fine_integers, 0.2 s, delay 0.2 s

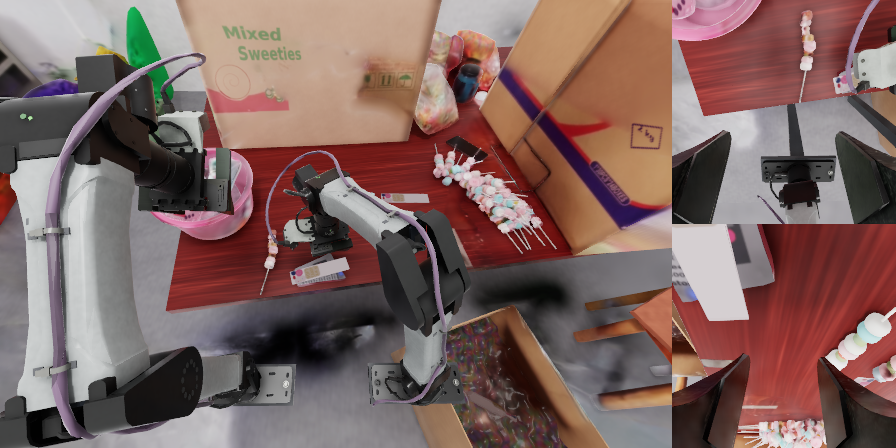R 334 -25 77, 6 -1 -100, 97 25 5, 55. L 274 230 314, 47 -1 -88, -2 -100 0, 87. Camera 0 0 700, 52 -2 -85, -1 -100 1
33436,-2477,7713,18881,24403,386,5517,27410,22955,31372,30393,-268,7657,8700

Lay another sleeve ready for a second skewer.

28480,1176,9009,18960,24908,-17,5494,27402,22952,31376,30393,-268,7655,8700
